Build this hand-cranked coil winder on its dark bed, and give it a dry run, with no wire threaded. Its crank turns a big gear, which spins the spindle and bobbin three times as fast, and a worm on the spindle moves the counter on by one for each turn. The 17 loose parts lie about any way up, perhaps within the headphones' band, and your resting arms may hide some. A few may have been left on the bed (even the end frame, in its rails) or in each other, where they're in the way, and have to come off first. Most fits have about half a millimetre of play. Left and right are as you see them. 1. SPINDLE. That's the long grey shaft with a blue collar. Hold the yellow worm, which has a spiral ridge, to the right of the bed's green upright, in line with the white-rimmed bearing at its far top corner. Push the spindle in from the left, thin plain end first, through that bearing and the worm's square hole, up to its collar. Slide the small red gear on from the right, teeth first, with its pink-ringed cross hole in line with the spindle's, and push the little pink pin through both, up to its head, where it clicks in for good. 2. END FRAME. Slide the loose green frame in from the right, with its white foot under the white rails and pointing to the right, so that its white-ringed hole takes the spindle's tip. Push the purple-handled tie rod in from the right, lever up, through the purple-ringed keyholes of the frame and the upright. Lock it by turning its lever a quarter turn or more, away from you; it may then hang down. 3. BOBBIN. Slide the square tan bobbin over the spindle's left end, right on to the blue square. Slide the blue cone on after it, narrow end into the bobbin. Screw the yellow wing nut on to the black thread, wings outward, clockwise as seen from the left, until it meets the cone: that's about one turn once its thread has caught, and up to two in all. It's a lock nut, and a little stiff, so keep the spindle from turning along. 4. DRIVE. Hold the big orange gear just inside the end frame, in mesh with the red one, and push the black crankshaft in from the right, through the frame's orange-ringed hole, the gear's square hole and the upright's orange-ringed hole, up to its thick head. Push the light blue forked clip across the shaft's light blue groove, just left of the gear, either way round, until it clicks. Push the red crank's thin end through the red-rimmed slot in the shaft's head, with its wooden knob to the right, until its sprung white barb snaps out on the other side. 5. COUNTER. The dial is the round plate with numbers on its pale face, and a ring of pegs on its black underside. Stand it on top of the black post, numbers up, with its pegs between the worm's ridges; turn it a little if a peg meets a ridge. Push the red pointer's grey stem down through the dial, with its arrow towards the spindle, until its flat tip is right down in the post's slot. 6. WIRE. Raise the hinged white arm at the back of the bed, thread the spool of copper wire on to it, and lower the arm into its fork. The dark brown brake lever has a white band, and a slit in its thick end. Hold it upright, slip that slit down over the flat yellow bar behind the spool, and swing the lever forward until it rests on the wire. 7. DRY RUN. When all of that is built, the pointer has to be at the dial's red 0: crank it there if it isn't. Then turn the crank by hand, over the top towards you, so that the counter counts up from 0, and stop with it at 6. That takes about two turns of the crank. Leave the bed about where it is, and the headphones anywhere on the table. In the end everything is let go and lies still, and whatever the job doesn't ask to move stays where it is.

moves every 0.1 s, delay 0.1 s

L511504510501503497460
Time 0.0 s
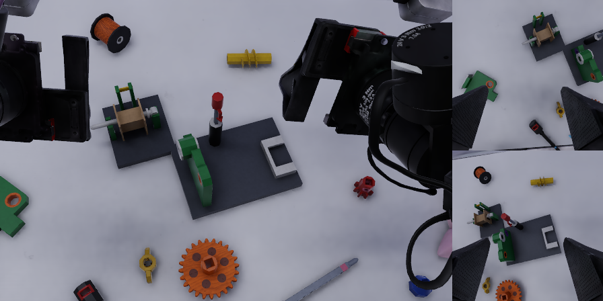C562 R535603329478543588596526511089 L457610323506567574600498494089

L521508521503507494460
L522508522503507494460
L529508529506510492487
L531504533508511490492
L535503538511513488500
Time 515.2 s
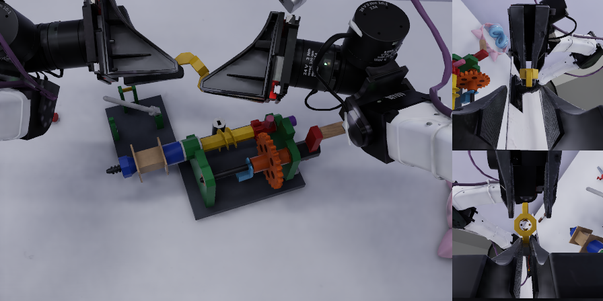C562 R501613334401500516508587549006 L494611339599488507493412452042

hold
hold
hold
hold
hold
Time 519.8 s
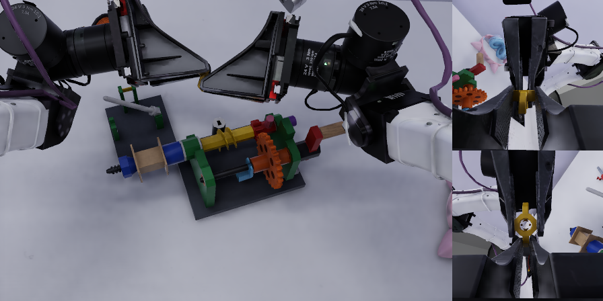C562 R501612334401500516508587549006 L503609339598485513494414450024

L500499500500500500477
L500499500500500500477
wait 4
R500500500500500500518
R500500500500500500518
R500500500500500500516
hold
hold
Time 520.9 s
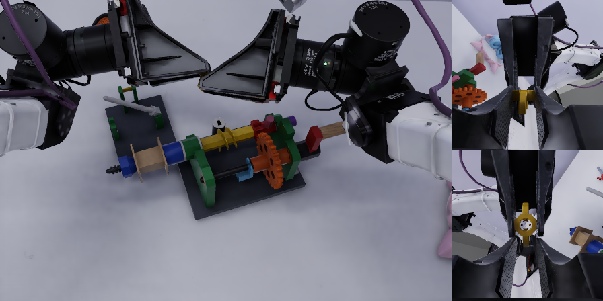C562 R501612334401500516508587549023 L503609339598485513494414450024

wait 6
R512501498 L495505506505496504490
R524501496 L489511513510492508490
R533501494 L482517517515488513490
R537504489 L477518517519487516490
R527510496505499496519 L470522516520486519490
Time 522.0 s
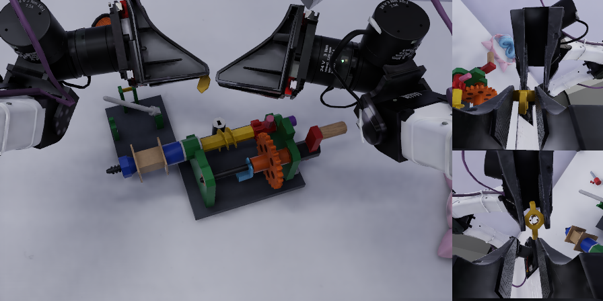C562 R507611337402500520510586549023 L502613341598491517502416445024

R516521506508500491519 L469526512520488520490
R509532517512501486513 L468531505520490522490
R509537524513502482500 L467536500519492524490
R512539528515503480500 L464539493518495525490
R515546529514503478500 L463538489518497526490
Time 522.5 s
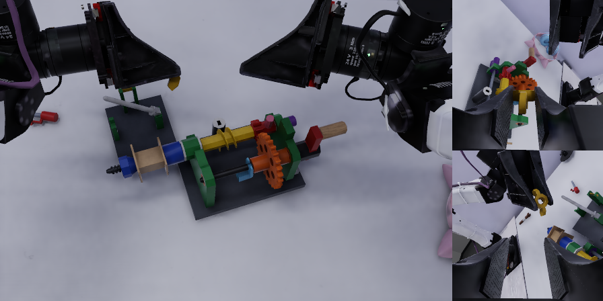C562 R514611341403504523519575564042 L491620346595508530527434430024

R517551525513502476500 L461537481517501526490
R519552522512501475500 L461537476517503526490
R521550517512499475500 L462536468515506525490
R522549513511497475500 L463536464514508524490
R518542507506497481500 L473528469510508518490
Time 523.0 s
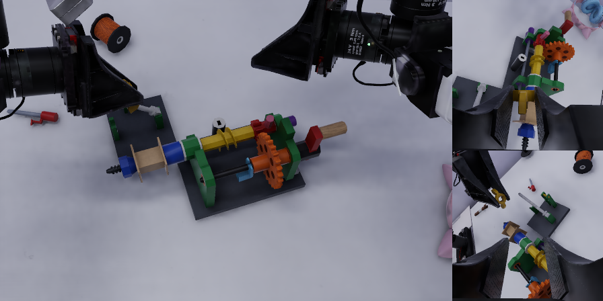C562 R520619351407522531538551577042 L478630341589529535544460420024

R519541503506495480500 L475527467509510517490
R521541501506493480500 L476528465509511516490
R524539500508490478500 L477529464508512515490
R527539499508489477500 L479528464507511513490
R528539493507486476500 L484528469506511510490
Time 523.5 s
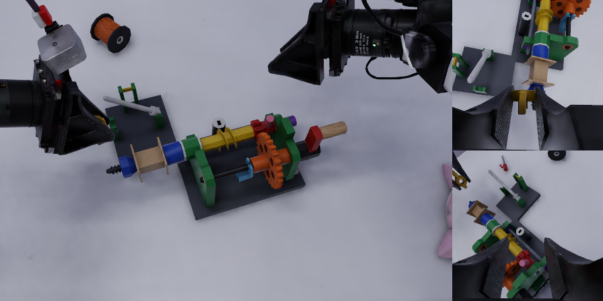C562 R527625355413537532543528586042 L469639332585543530542479412024

R528537489506485476500 L487529472505510507490
R527535484505482477500 L490531478504508505490
R528533481503481478500 L493531482503506503490
R526530478502480480500 L495531485503505501490
R525528476500480482500 L496530488503504501490
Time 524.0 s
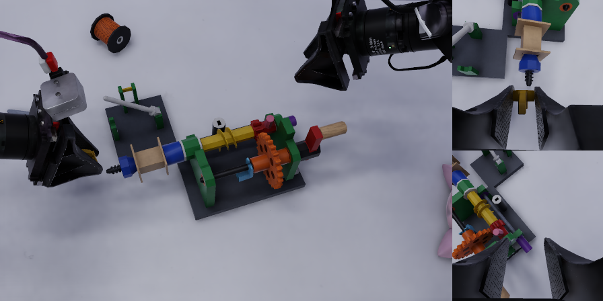C562 R536630355421555527534503594042 L465649324583550524536486408024

R522526474499480484500 L497522494503503500490
R520523474498479486500 L498514497503502499490
R519521473497479488500 L498507499502502498490
R518520472496479489500 L499505498501502498490
R517519470494479490500 L499505497
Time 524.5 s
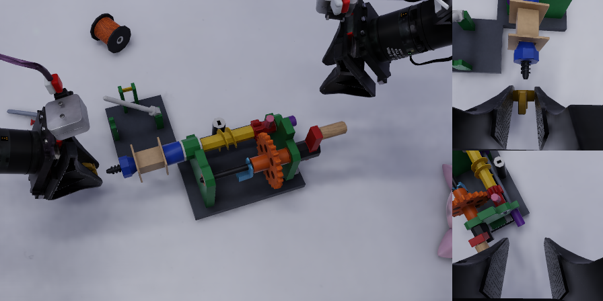C562 R544632351428567517513488599042 L464654322582551524534489406024

R516518469494478491500 L500505496
R516517467492477492500 L500504496
R515518466491477493500 L501502496
R513517467489479494500 L503500497500501497490
R509519469487483496500 L503499498
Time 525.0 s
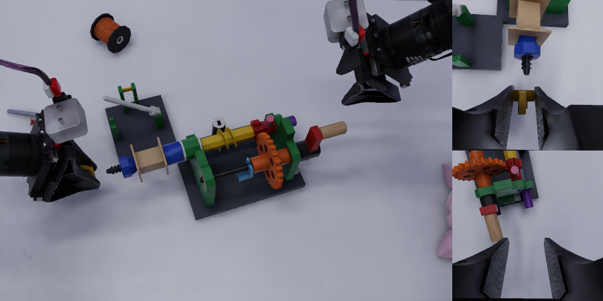C562 R550633346434575504488484598042 L463656322582551524533489406024

R506520472486486497500 L503499498
R505521474485489498500 L502498499
R504520476485491498500 L501498500
R504519477485492499500
R504518477485493499500
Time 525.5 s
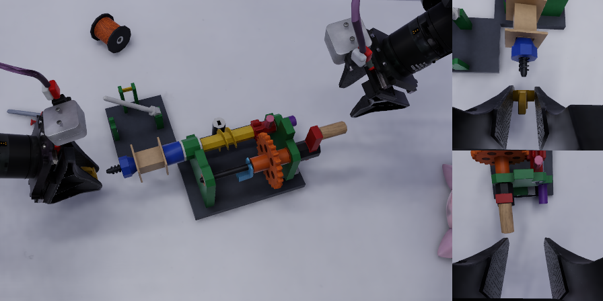C562 R552636343438578492473488596042 L464656322584550523532489406024

R502516479486495500500
R501513480487496500500
R500511482488498501500
R500510483488499501500
R500510483488499501500
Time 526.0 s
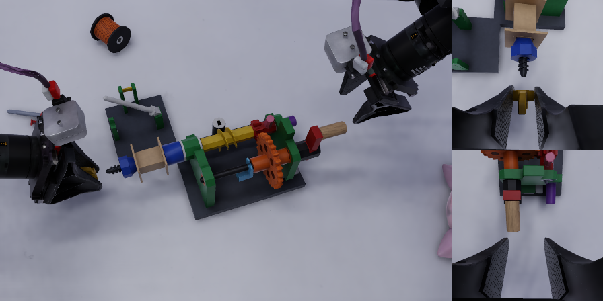C562 R553638342440579488468490594042 L464656321584550523532489406024

R500510483488499501500
R499509485489499501500
R499505488491500501500
R499500491495500501500
R498497494497500502500
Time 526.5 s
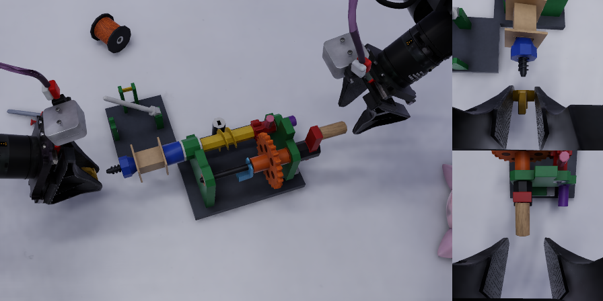C562 R553641339441578480467499595042 L464656321584550523532488406024

R498497498
R498497500
R497498501
R497498502
R498499502
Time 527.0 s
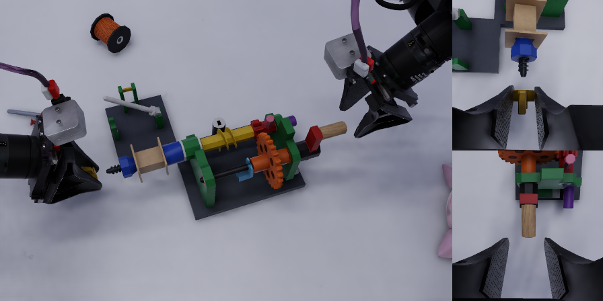C562 R553640337440577478467501594042 L464656321584549523532489406024

R499500502
hold
hold
hold
R497506500501500499492 L502500501
R494510499501500499492 L504500502
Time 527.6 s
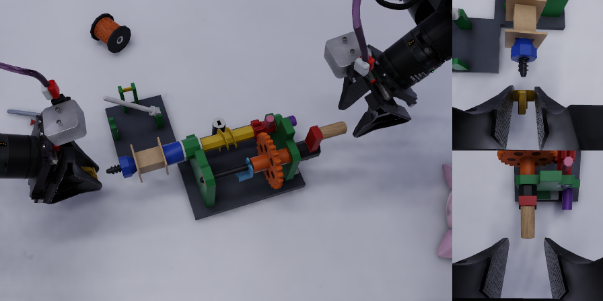C562 R553640337439576478467501595041 L464656321584549523533489406024

R494511499501500500494 L504500502
R493513496 L504500503
R492511495 L505500503500500501490
R491510494 L506501503
R491506494 L504501503
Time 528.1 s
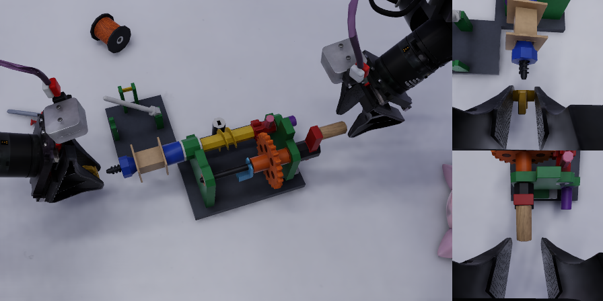C562 R553644338439576479468500595034 L465656322584549523533488406024

R490504494 L504501504500499502490
R489504493 L504501504
R489505492 L505501505
R491503492 L504501505
R493499494 L502501504
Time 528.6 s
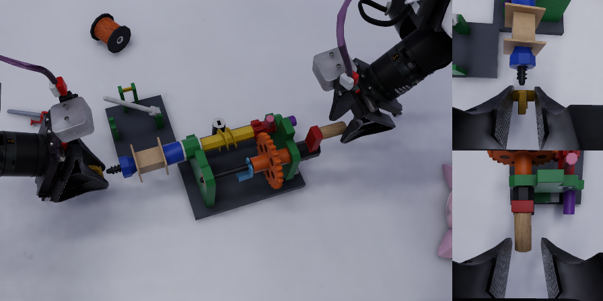C562 R551648338439576479468501595034 L467655322584549523533487406024

R494496494 L501501504
R495495494 L500501504
R495495493 L500502503
R495495493 L501501503
R495495494 L501501503
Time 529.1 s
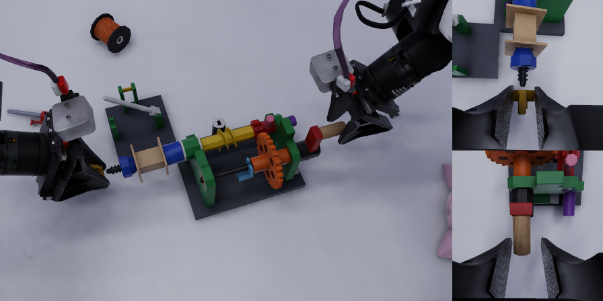C562 R550648338439576479468500595034 L467656322584550523534488407024

R497497496 L501501502
L500501502
R500502499 L499500502
R501502500
hold
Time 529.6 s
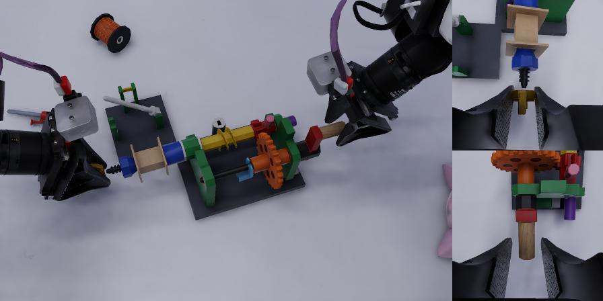C562 R549647336439577480468499595034 L467656323583550524534489407024

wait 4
R500501501499500499466
R500501501499500499466
R500501501499500499479
R500501501499500499484
R500501501499500499484
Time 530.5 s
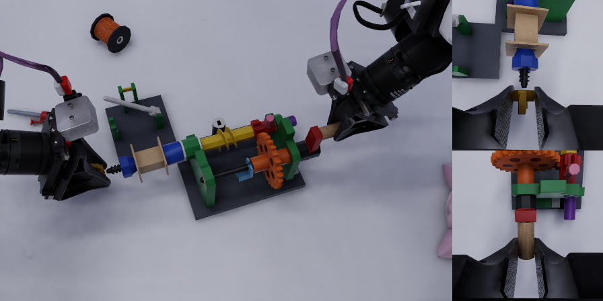C562 R549647336439577480468499595017 L467656323583551524534489407024

R500501501500500500484
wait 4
L502501500
L504501500
L505501501
L506500502
L506499503
L506499504
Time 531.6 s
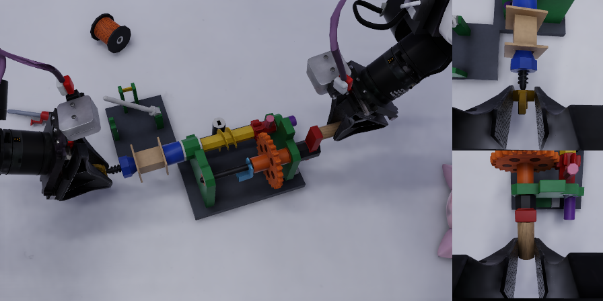C562 R549647336439577480468499595017 L468656323583551523533487407024

L505499505
L505499506
L505499506
L505499506
L505499505
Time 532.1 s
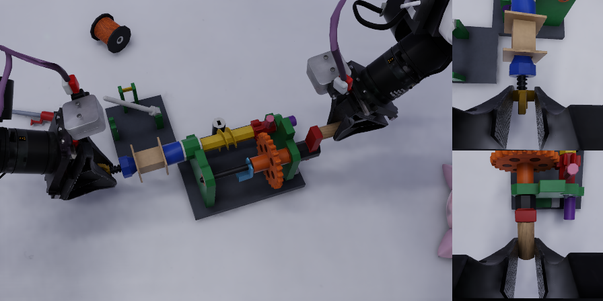C562 R549647336439577480468499595017 L470656323583551523533487407024

L505498506
L505498505
L500500500500500500490
hold
hold
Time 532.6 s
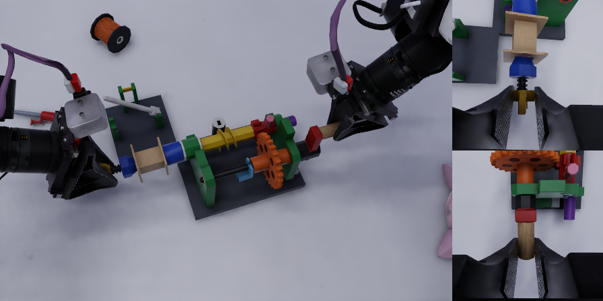C562 R549647336439577480468499595017 L470656323583551523534486407024

hold
L500500500
L502499501
L503499502
L504499503
L504499503
L504498504
L503498504
L503498504
L502498503
